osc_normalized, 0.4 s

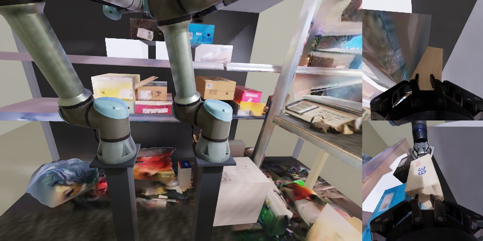R 486 -126 254, 63 74 -25, 39 -2 92, 38. L 496 72 258, 76 -61 -23, 31 3 95, 37. Camera -565 -1 -2, 93 -10 -36, -8 -100 5

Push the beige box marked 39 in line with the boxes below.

[0.012, -0.011, -0.004, -0.002, 0.005, -0.002, 0.13, 0.017, 0.013, -0.010, 0.005, 0.006, 0.009, 0.13]
